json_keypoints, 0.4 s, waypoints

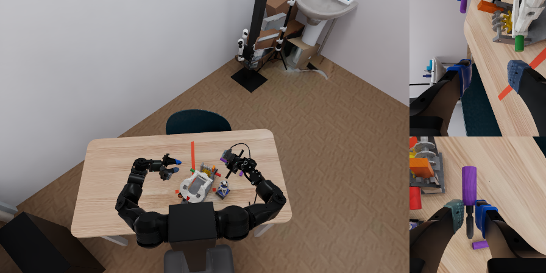R 358 -188 157, 49 37 -79, 77 -60 20, 14. L 346 71 189, 14 -91 -39, -36 32 -88, 41. Camera -162 -38 1334, 50 -3 -86, -8 -100 -1
{"right": {"points": [299.1, -232.9, 251.7, 345.1, -178.3, 153.8, 371.4, -198.6, 160.7]}, "left": {"points": [328.9, 179.8, 236.2, 334.8, 80.3, 162.8, 356.9, 60.9, 216.2]}}

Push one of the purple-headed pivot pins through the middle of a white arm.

{"right": {"points": [315.9, -178.4, 265.1, 359.3, -122.2, 167.8, 374.3, -135.3, 169.0]}, "left": {"points": [328.6, 183.3, 235.4, 334.1, 84.9, 160.5, 356.7, 65.0, 212.8]}}
